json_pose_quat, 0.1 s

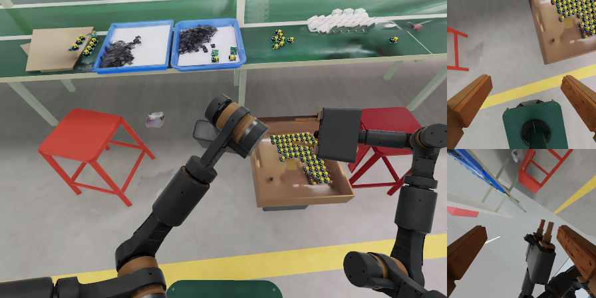R 587 -218 115, 32 92 -24, -81 13 -57, 59. L 546 -13 82, 35 -8 -93, -21 -98 0, 58. Base. Head 0 55. Camera 190 -2 596, 57 0 -82, 0 -100 0
{"right": {"position": [0.587, -0.218, 0.115], "rotation": [0.586, -0.634, 0.469, 0.184], "gripper": 0.059}, "left": {"position": [0.546, -0.013, 0.082], "rotation": [0.020, 0.978, -0.105, 0.181], "gripper": 0.058}, "base": [0.000, 0.000, 0.000], "head": [0.001, 0.960]}

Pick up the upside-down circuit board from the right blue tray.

{"right": {"position": [0.588, -0.214, 0.120], "rotation": [0.594, -0.620, 0.475, 0.195]}, "left": {"position": [0.543, -0.022, 0.085], "rotation": [0.022, 0.979, -0.103, 0.176], "gripper": 0.056}, "head": [0.000, 0.959]}
